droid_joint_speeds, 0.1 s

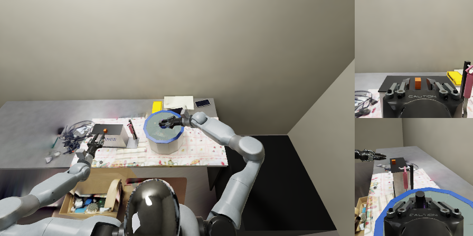R joints -140 -54 97 74 88 -5 -34, 653 35 266, 32 85 -42, 94 -35 0, 20. L joints 89 17 -25 -104 -101 -28 -9, 603 439 240, 98 -9 -20, -9 -100 0, 39. Camera -51 -62 1164, 64 -2 -77, -5 -100 -2

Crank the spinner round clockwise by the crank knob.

[0.00, 0.00, 0.00, 0.00, 0.00, 0.00, 0.00, 1.00, 0.00, 0.00, 0.00, 0.00, 0.00, 0.00, 0.00, 0.60]
